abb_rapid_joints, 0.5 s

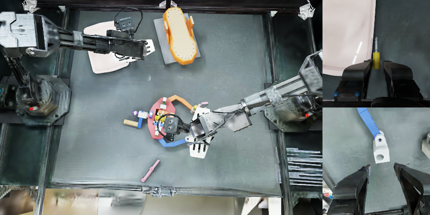R joints 21 11 10 -1 68 31, -143 -108 92, 1 -1 -100, 99 -15 1, 37. L joints 15 15 19 33 64 -114, 190 144 46, 45 21 -87, 37 -93 -4, 12. Camera -284 22 937, 28 0 -96, 2 -100 1
T_ROB_R: MoveAbsJ [20.7,11.2,10.3,-0.7,68.1,30.9], vmax, fine, tool0;
T_ROB_R: g_MoveTo 37.2;
T_ROB_L: MoveAbsJ [15.1,15.1,18.9,32.6,64.0,-114.0], vmax, fine, tool0;
T_ROB_L: g_MoveTo 11.8;

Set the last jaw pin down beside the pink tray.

T_ROB_R: g_MoveTo 37.0;
T_ROB_L: MoveAbsJ [8.9,18.9,12.6,35.5,58.9,-103.4], vmax, fine, tool0;
T_ROB_L: g_MoveTo 0.0;
